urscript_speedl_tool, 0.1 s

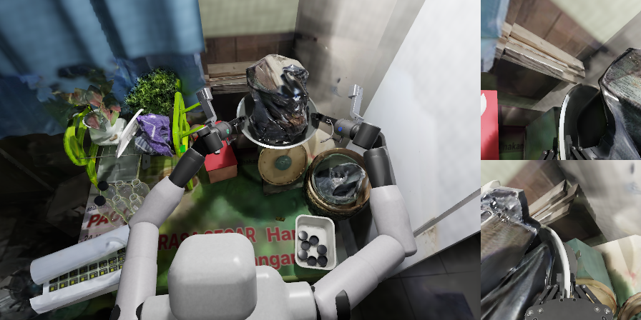R 267 848 761, -43 50 75, 80 60 5, 12. L -14 853 756, 41 51 76, 79 -61 -3, 14. Camera 1239, -2 83 55, 100 2 0

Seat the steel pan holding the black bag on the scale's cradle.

speedl(in_tool([0.037, 0.027, 0.034, 0.00, 0.00, 0.00]), a=5) # right
rq_move(255) # right
speedl(in_tool([0.017, 0.009, 0.056, 0.00, 0.00, 0.00]), a=5) # left
rq_move(255) # left
